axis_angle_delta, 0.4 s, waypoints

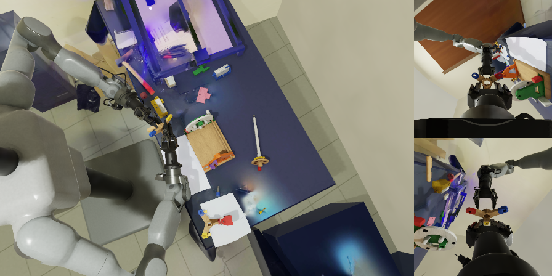R 431 75 250, 23 93 27, -44 -15 88, 25. L 396 81 231, 46 -89 8, 45 15 -88, 54. Camera 461 -308 1344, 9 23 -97, 93 -36 0

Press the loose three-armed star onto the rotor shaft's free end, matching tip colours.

right position: 0.1 0.0 -0.1; gripper: 0.0
left position: 0.0 -0.1 0.1; gripper: 0.0
